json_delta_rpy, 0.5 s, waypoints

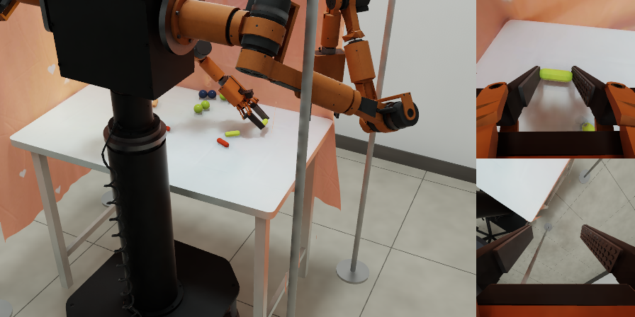R 282 -413 270, -1 0 -100, 65 -76 -1, 72. L 552 -112 40, 13 -71 -69, -98 -19 1, 49. Camera -1054 -867 1056, 74 39 -55, 47 -88 0

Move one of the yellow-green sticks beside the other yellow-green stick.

{"right": {"rotation": {"roll": 0.0, "pitch": 0.1, "yaw": 0.0}}, "left": {"position": {"x": -5.9, "y": 10.3, "z": 18.1}, "rotation": {"roll": 0.1, "pitch": 0.0, "yaw": -0.3}, "grip": 0.61}}
